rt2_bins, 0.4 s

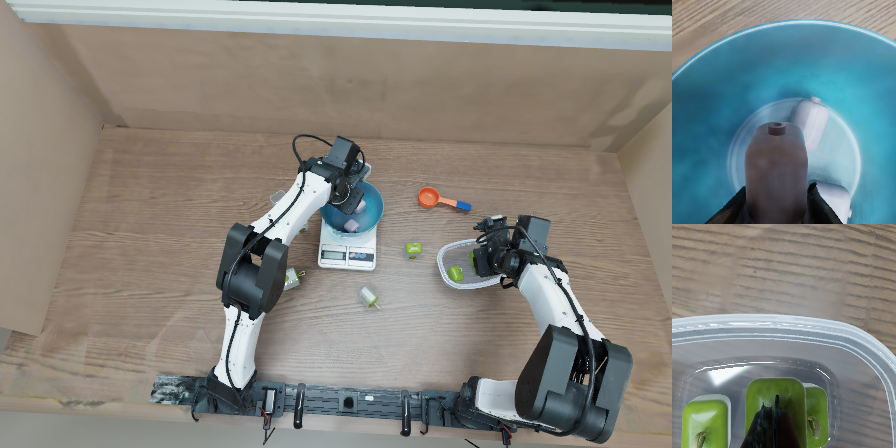R 344 -301 97, 49 12 -86, 25 -97 0, 3. L 469 31 113, 31 -24 -92, -53 -85 4, 21. Camera -18 32 928, 46 3 -89, 5 -100 0

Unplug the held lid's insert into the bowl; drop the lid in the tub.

0 134 127 127 126 119 128 255 131 127 129 127 124 128 255
